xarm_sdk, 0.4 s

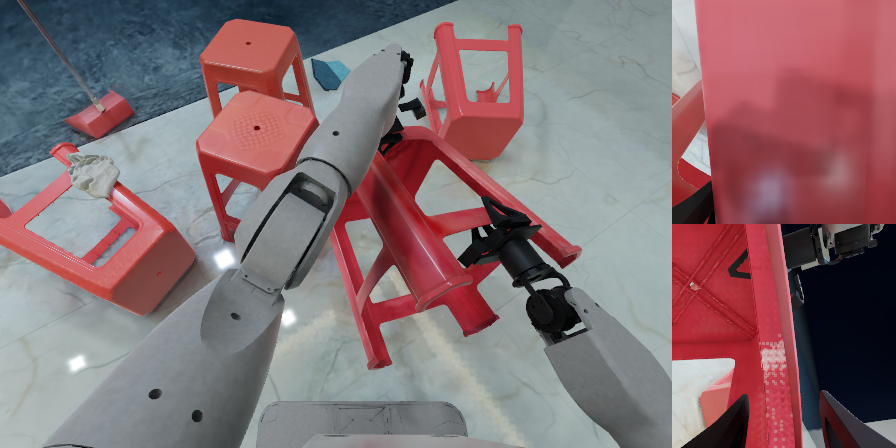R 501 -215 629, 93 35 -9, 18 -25 95, 44. L 757 -41 539, 2 2 -100, -95 -31 -3, 65. Base. Camera 161 60 1169, 50 0 -87, 0 -100 0
right.set_servo_cartesian([501.4, -215.2, 628.8, 95.5, -17.1, 108.7])
right.set_gripper_position(415)
left.set_servo_cartesian([756.9, -40.5, 539.1, -178.4, 0.7, -71.7])
left.set_gripper_position(609)
base.move(0.0, 0.0, 0.0)

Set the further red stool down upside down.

right.set_servo_cartesian([502.7, -212.9, 616.1, 97.8, -16.5, 108.2])
right.set_gripper_position(0)
left.set_servo_cartesian([758.7, -42.2, 540.6, -177.8, 0.7, -72.2])
left.set_gripper_position(218)
base.move(-0.2, 0.2, 0.0)
